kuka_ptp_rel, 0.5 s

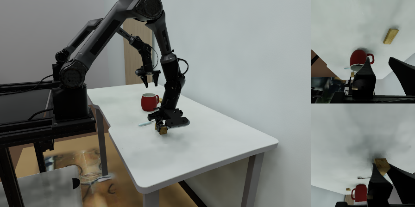R joints -4 132 -58 47 32 43, 320 -239 31, 0 37 -93, -100 5 2, 29. L joints -7 135 -97 -25 50 -84, 453 152 118, 4 -34 -94, 100 3 3, 54. Camera -33 -897 389, 42 85 -32, 90 -44 0

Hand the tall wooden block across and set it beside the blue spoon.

R: PTP_REL {A1 -0.07, A2 1.05, A3 -0.33, A4 0.95, A5 -0.43, A6 -1.18}
R: GRIP(17.6)
L: PTP_REL {A1 4.20, A2 12.67, A3 -19.18, A4 1.28, A5 5.89, A6 -1.00}
L: GRIP(55.3)
